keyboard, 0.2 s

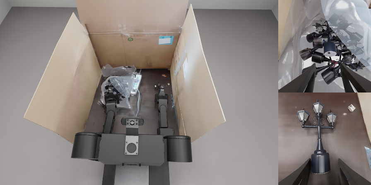R 166 1181 624, 4 77 63, 100 0 -6, 49. L -209 1120 603, -8 62 78, 100 1 10, 46. Camera 1207, -1 87 49, 100 1 0

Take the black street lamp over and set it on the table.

R> r1 z4 L> a1 f9 w15 i2 q1
